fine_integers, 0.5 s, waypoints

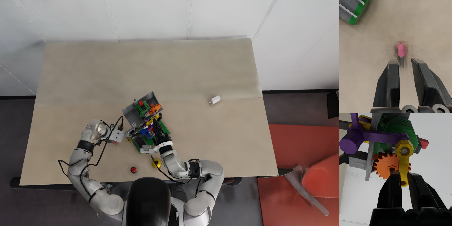R 331 18 263, 92 39 1, -12 25 96, 9. L 308 231 48, -4 -18 -98, -96 26 0, 15. Camera 26 -43 1092, 38 1 -92, 4 -100 1
33097,1838,26277,7403,15495,12987,914,30830,23142,4781,18154,-23798,1731,1526

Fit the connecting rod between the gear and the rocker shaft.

32975,1947,26278,7523,15516,12904,0,30814,23148,4774,18153,-23796,1723,1603
